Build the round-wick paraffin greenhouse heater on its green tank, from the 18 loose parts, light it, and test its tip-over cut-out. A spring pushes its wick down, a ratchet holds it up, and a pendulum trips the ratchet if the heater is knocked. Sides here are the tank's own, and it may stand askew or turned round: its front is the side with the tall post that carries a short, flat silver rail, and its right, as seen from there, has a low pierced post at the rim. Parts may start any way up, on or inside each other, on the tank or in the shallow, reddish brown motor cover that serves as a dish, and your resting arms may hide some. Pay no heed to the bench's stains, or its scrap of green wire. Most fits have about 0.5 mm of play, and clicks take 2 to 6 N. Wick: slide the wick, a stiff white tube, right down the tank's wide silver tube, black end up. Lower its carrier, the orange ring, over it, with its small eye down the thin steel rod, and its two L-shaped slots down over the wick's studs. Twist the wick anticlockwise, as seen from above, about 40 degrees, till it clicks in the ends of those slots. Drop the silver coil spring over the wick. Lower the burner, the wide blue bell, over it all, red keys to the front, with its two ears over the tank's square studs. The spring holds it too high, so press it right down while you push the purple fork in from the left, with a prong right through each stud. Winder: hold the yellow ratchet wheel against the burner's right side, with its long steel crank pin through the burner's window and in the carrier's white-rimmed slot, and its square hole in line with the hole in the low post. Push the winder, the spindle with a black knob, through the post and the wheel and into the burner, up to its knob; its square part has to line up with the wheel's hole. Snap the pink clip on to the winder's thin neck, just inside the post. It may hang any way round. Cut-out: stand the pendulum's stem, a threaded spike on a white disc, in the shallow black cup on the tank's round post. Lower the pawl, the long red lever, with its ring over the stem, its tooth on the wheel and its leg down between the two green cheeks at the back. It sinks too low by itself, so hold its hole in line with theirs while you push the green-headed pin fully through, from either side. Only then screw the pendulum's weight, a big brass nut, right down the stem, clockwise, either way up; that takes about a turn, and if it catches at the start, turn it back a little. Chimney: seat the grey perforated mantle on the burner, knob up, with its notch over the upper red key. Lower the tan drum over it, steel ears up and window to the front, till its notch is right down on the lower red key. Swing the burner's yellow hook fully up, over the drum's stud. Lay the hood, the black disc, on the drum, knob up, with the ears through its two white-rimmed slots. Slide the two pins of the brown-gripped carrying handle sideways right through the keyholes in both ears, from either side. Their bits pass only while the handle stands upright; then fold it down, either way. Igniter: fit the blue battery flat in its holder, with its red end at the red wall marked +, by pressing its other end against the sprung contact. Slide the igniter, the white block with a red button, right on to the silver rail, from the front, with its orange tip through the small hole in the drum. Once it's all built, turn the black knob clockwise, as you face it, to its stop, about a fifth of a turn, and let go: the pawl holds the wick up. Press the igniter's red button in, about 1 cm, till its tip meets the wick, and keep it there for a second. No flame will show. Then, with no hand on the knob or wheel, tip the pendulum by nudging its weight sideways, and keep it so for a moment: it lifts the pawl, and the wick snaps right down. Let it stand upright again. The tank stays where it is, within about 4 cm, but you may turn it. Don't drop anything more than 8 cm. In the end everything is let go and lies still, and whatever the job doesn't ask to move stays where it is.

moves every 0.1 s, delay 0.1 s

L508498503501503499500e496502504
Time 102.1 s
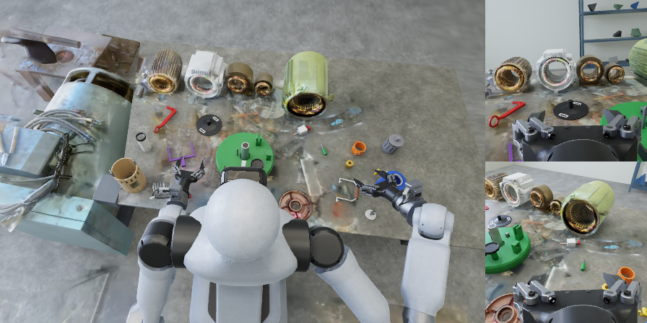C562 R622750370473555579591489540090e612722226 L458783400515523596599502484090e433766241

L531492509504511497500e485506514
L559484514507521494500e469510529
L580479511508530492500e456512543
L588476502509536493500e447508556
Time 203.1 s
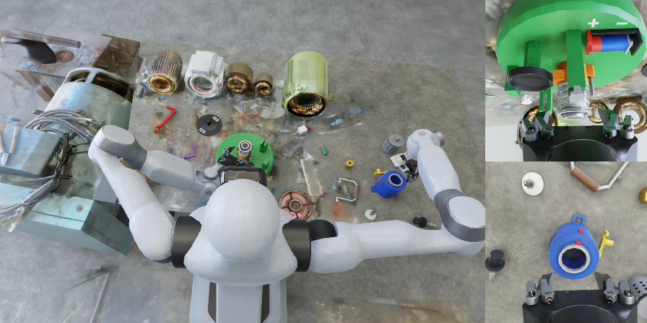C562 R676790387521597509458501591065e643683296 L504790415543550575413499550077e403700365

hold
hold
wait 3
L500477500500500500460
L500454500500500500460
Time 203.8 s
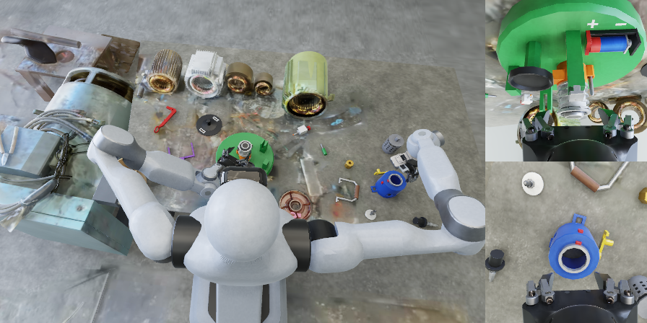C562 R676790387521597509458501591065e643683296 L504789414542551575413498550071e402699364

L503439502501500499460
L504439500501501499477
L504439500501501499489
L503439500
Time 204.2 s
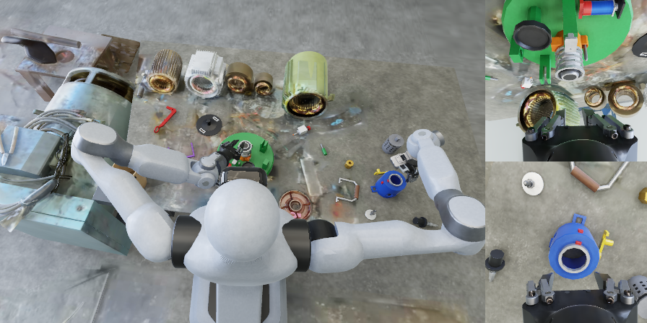C562 R676790387521597509458501591065e643683296 L503767415542551575413498549025e396687359

L504462500
L504485500
hold
hold
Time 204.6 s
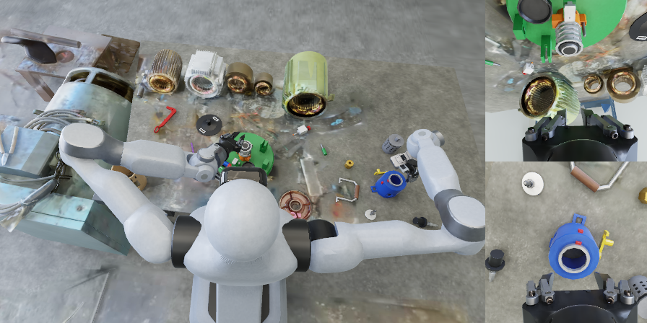C562 R676790387521597509458501591065e643683296 L504755415542550576413498550023e393681354

L501501499e500500500
L502504497498500499500e500501500
L503508495495500498500e499502500
L504511492493500497500e499504500
L504513491492500496500e498505500
L505516489490500495500e498507500
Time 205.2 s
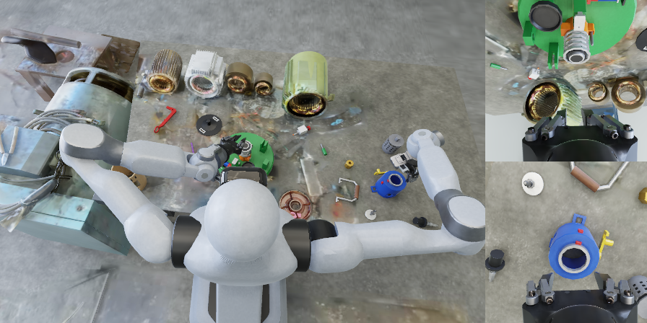C562 R676790387521597509458501591065e643683296 L505758412544555571413505550023e393682354

L506518487488499495500e498508500
L508518484487499494500e498509500
L511518480485499492500e497510500
L512517479484498490500e497510499
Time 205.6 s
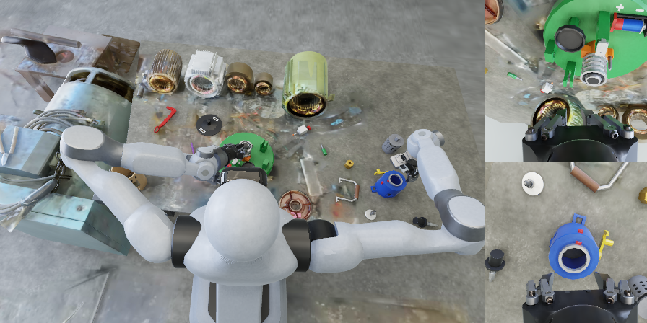C562 R676790387521597509458501591065e643683296 L509767404549564558414524546023e392685354

L514515478483498489500e497511499
L515513476482497488500e496512498
L517509476481497487500e496513498
L519505476480496486500e496513498
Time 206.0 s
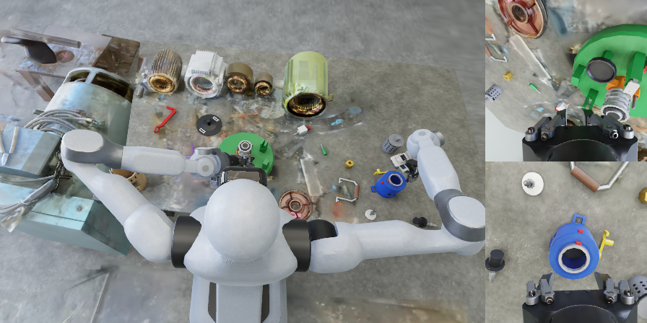C562 R676790387521597509458501591065e643683296 L515773394558569544419547535023e390689353

L520500479480495485500e496513497
L521495481480494483500e495514496
L520490485479493482500e495514495
L520486489479491481500e495514495
